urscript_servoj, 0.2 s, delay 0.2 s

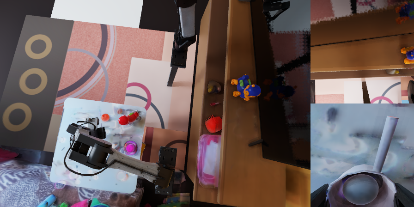R joints 166 163 101 -30 0 56, -418 -205 53, 4 -1 -100, 94 34 3, 68. L joints 12 77 97 -84 7 11, 274 347 592, 46 -3 -89, -1 -100 3, 98. Camera -74 -136 1091, -2 16 -99, 99 13 0
servoj([2.8946, 2.8515, 1.7675, -0.5239, -0.0009, 0.9748]) # right
rq_move(79) # right
servoj([0.2139, 1.3431, 1.6971, -1.4626, 0.1248, 0.1857]) # left
rq_move(0) # left

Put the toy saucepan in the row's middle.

servoj([2.8865, 2.9359, 1.9002, -0.5637, -0.0022, 1.0565]) # right
rq_move(95) # right
